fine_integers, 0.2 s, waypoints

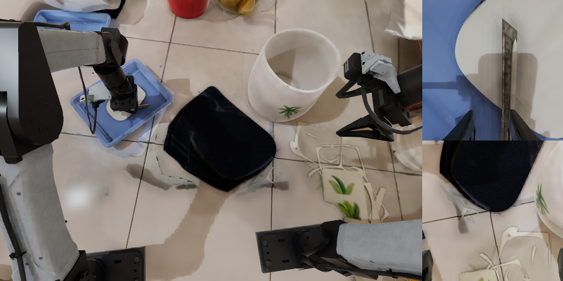R 263 -312 265, 4 46 -89, 91 -38 -15, 98. L 430 185 34, -6 0 -100, 100 7 -6, 27. Camera 115 -1 621, 30 -9 -95, -11 -99 6
26321,-31239,26495,-22963,-14781,-4158,9755,43044,18471,3425,-21156,-22661,580,2711

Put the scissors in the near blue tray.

26291,-31210,26507,-22959,-14783,-4145,9820,41788,20368,8214,-22671,-21674,126,2748
